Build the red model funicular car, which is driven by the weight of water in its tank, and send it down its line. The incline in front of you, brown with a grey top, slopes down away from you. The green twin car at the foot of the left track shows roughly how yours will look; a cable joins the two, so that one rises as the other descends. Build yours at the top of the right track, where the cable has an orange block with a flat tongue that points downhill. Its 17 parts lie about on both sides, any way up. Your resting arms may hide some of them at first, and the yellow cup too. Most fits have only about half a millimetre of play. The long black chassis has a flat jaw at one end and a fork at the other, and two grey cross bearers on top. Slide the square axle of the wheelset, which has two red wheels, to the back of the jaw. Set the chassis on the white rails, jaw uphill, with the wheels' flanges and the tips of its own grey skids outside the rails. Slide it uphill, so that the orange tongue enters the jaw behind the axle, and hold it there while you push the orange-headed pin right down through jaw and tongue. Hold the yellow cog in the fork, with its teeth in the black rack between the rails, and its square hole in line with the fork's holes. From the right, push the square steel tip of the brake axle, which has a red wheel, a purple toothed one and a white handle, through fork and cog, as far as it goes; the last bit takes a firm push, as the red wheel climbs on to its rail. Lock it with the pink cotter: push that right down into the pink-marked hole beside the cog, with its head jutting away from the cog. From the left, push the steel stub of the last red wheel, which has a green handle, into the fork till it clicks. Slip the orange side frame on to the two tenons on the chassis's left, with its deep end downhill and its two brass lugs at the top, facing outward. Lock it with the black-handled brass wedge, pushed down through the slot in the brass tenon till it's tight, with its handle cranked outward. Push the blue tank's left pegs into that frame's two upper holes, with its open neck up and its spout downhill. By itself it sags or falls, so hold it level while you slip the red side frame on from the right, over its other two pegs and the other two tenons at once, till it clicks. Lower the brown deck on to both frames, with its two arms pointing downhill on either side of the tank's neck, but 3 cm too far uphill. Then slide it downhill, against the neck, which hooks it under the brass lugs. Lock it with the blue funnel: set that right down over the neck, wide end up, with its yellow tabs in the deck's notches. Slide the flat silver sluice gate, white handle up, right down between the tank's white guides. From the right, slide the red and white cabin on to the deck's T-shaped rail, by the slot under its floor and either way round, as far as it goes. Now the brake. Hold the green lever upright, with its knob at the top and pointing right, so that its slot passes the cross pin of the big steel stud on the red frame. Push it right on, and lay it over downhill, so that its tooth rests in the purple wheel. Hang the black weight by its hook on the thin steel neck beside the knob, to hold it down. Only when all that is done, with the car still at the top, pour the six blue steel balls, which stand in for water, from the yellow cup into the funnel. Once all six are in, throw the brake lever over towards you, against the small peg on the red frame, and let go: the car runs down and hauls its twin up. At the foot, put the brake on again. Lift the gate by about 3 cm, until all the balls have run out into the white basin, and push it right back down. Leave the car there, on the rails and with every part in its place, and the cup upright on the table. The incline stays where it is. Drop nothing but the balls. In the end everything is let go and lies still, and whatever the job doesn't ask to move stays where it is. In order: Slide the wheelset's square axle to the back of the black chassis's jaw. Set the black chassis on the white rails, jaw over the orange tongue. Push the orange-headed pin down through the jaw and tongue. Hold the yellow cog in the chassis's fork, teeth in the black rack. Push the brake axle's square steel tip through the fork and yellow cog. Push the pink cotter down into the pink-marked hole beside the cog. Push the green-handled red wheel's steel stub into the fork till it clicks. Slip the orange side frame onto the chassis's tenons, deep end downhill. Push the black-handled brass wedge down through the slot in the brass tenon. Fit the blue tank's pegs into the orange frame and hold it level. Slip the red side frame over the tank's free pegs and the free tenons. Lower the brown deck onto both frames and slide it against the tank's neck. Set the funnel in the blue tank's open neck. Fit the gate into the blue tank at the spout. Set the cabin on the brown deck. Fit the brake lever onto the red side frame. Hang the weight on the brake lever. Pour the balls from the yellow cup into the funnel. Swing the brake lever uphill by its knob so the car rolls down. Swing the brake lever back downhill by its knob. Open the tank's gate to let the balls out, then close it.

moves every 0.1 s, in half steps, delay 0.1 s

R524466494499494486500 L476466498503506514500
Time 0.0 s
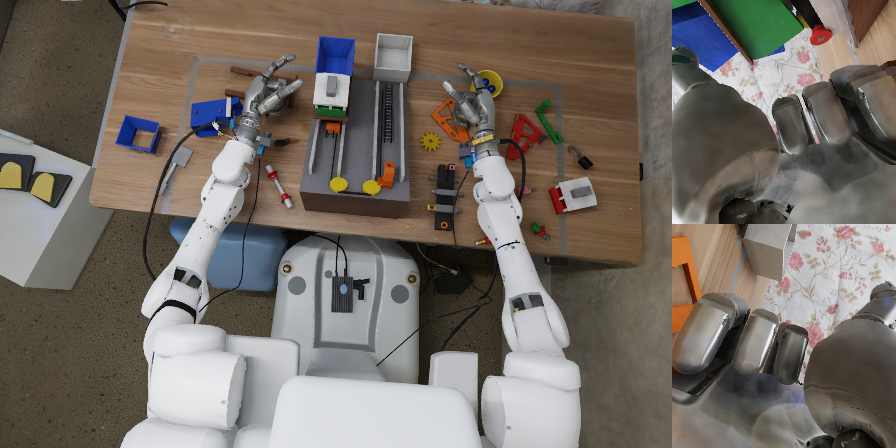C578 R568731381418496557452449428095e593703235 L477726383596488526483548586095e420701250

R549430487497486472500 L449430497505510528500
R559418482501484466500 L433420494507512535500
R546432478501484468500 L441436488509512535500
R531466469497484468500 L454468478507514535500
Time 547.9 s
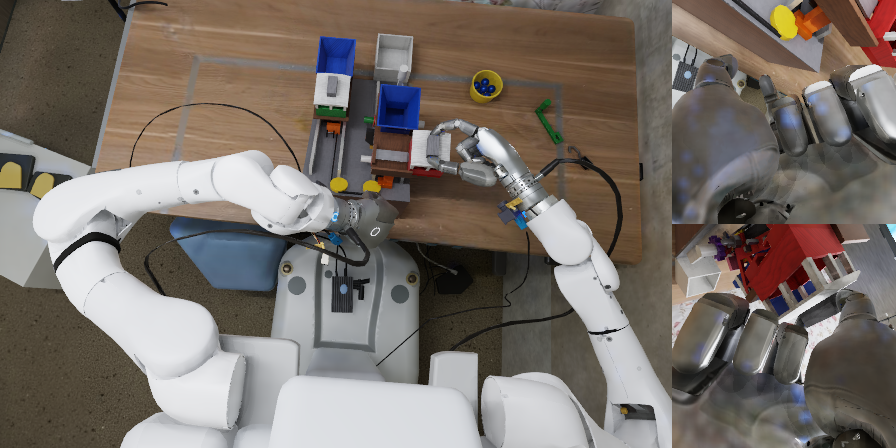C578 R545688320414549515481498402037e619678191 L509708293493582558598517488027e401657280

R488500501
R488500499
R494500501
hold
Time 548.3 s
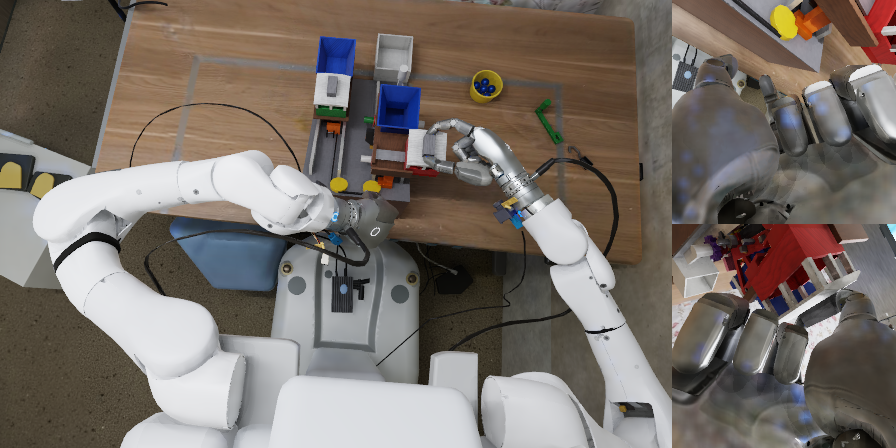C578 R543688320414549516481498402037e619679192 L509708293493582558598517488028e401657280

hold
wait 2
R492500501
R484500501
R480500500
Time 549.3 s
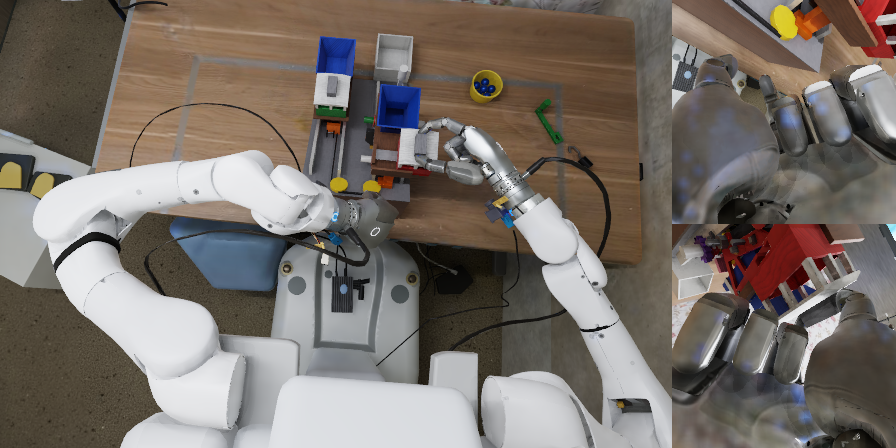C578 R539688321414549516481498402037e620679194 L509708293493582558598517488028e401657280

R486500499
R486500499502498498490
R484500500
R486500501
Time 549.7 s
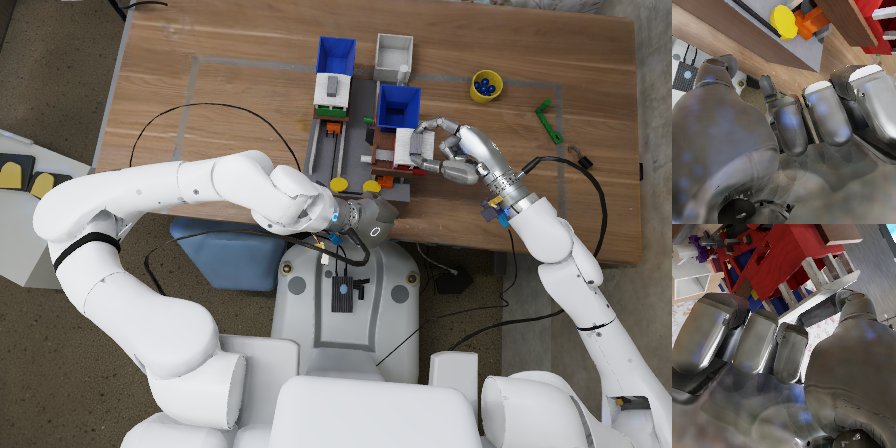C578 R537688321414549515481498402037e620679195 L509708293493582558598517488028e401657280

R492500499
hold
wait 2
R490500501
R482500502
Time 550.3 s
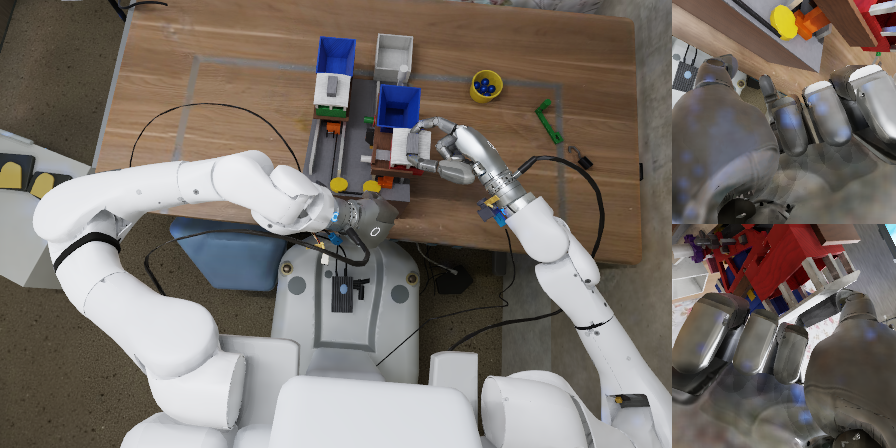C578 R535688321414549515481499402037e620679196 L509708293493582558598517488028e401657280

R476500500
R478500500500502500490
R486500501
R486500499
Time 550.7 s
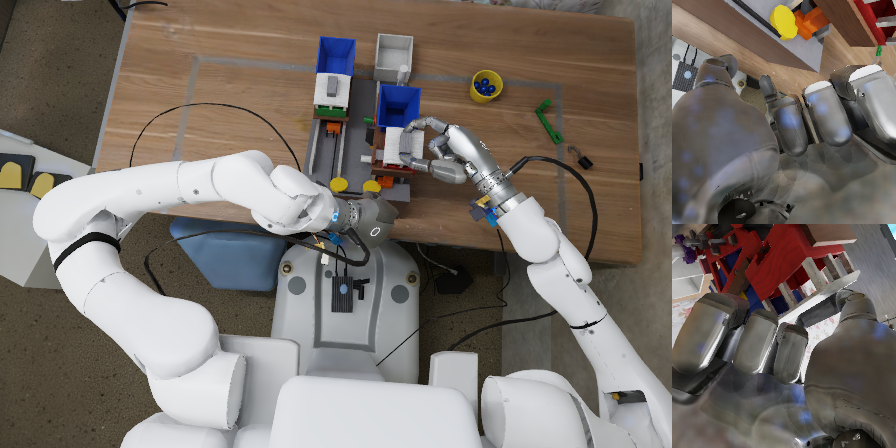C578 R531688321415549516480499402037e620680198 L509708293493582558598517488028e401657280

R486500501
R484500500
R488500499
R488500501
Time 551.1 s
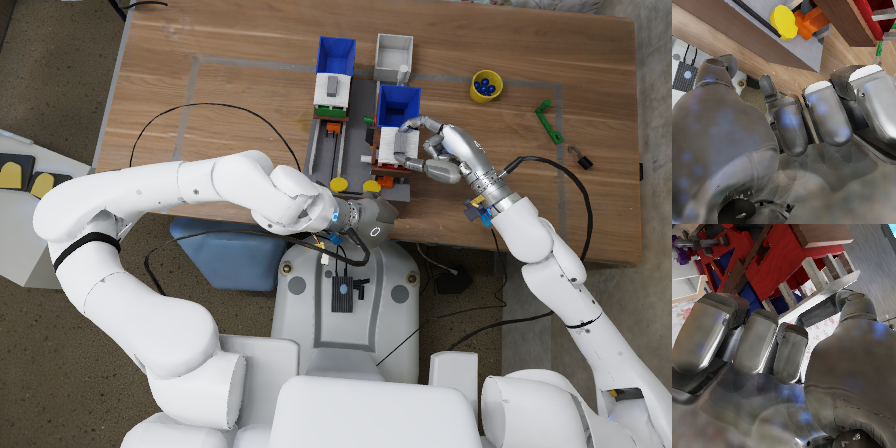C578 R529688322415549517480499402037e620681199 L509708293493582558598517488028e401657280

R488500501
R490500499
R494500499
R496500498
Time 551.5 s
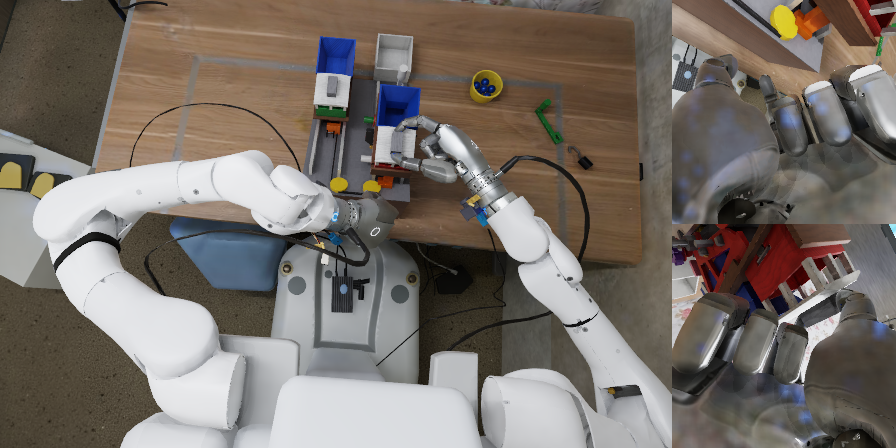C578 R528688322415549517480499402037e620681200 L509708293493582558598517488028e401657280

hold
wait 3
R498500498500500500519
R498500498500500500519
R498500498500500500517
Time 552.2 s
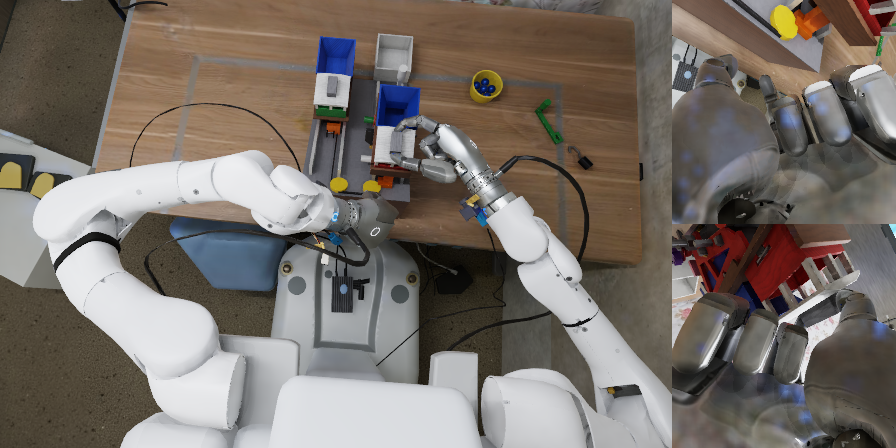C578 R527688322415549517480499402042e620681200 L509708293493582558598517488028e401657280

hold
R504500502
R504502504
R504502504
R504502504
R504502504
R504502504
R504500502
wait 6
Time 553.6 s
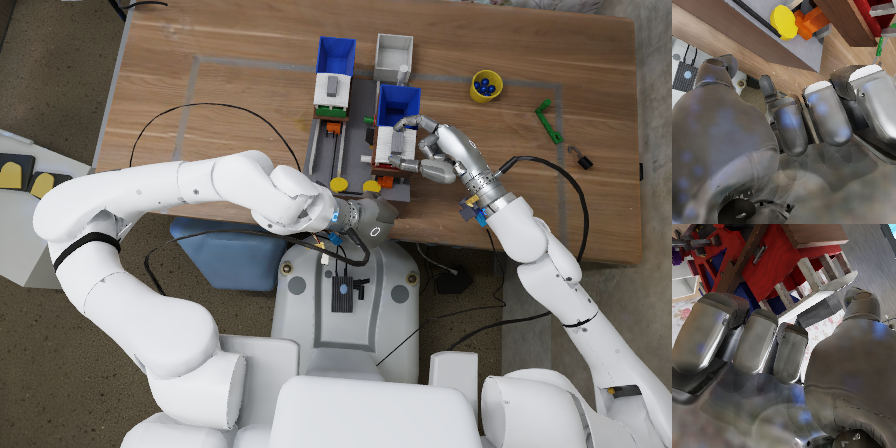C578 R527687322415549517480499402050e620681199 L509708293493582558598517488028e401657280

hold
R524486496
R547472492
R556444501500504498500
R553424511498508496500
R554448523497512490496
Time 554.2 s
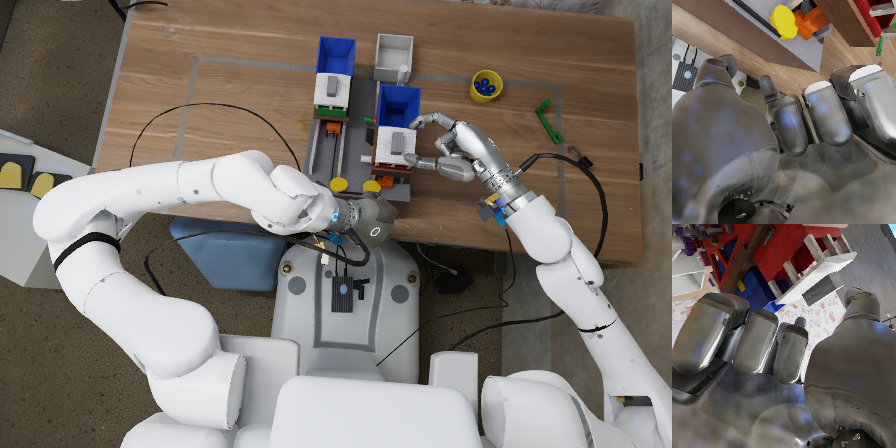C578 R535681321415550516479496402050e621678196 L509708293493582558598517488028e401657280

R563484530495516486500
R567510534493518485500
R542504520495512490500
R540512520495510492500
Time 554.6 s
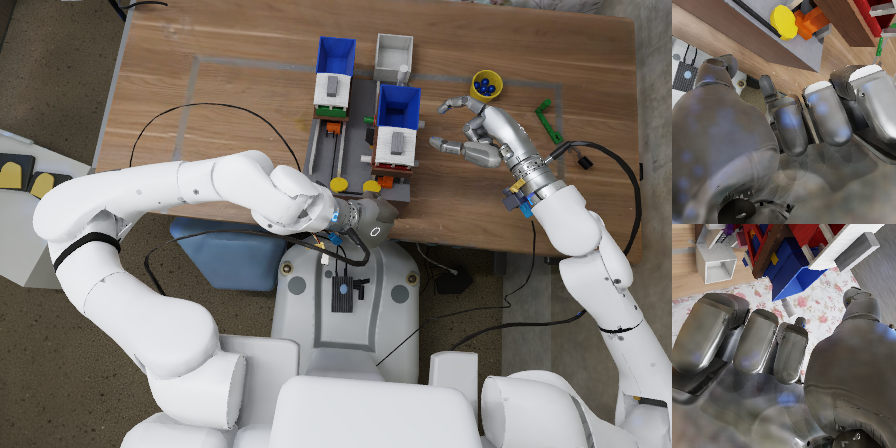C578 R547678326421558522469495405049e623675197 L509708293493582558598517488028e401657280

R549522526493514489500
R563528534491518487500
R542514522495512492500
R542516522497510492500
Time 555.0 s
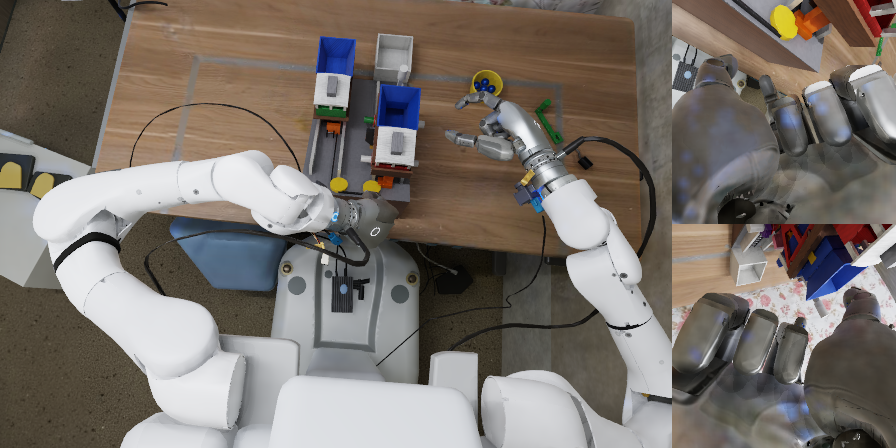C578 R556682331428564526460492409049e625672199 L509708293493582558598517488028e401657280

R551526527495514488500
R563534534491518487500
R538520521495510492500
R538520521495510492495
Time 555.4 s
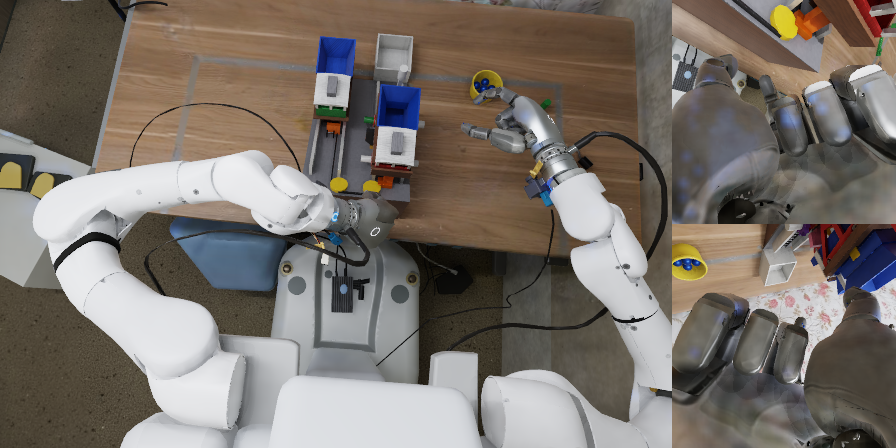C578 R566687336436571530451492413049e626669202 L509708293493582558598517488028e401657280

R549530526493514489495
R561536532491518487500
R538524523495510492500
R536524521495510492500
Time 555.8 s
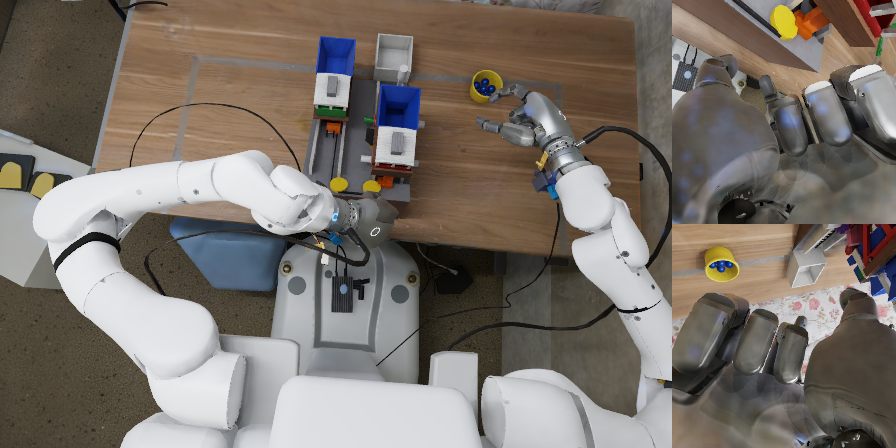C578 R575692341443576532443491418043e628667205 L509708293493582558598517488028e401657280

R547532526493512491500
R557538531491516489500
R538524521495510492500
R536524521495510492500e500506522
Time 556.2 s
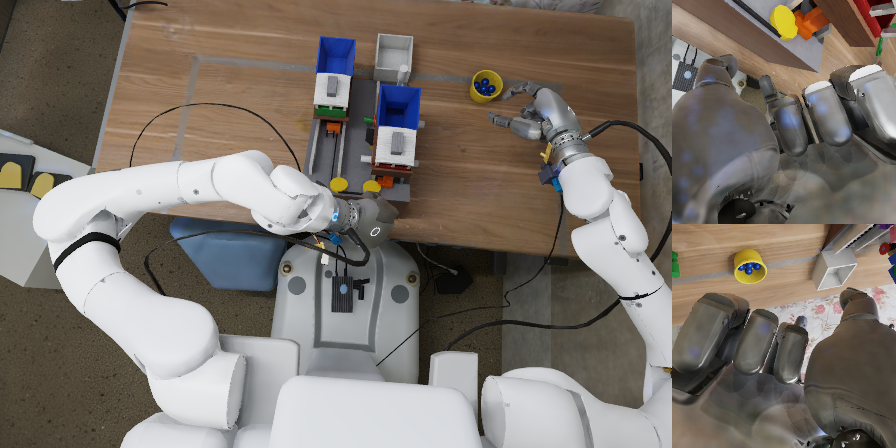C578 R584698345451581533436492424043e629664210 L509708293493582558598517488028e401657280

R547532526493514489500e499508532
R555540531491516489500
R534524521495510492500
R536524523495510492500
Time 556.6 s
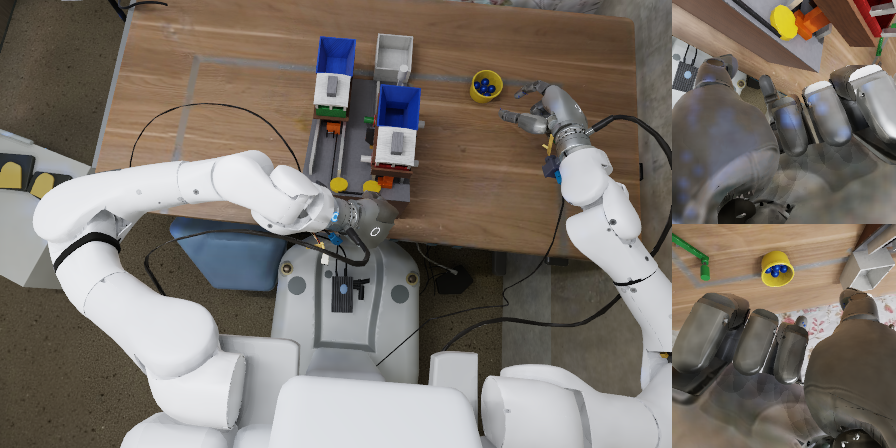C578 R592704350459585533429493430043e629665215 L509708293493582558598517488028e401657280

R545534526493512491500
R557540531493516489500e494514541
R536526521495510492500e492520527
R530528521493510495495
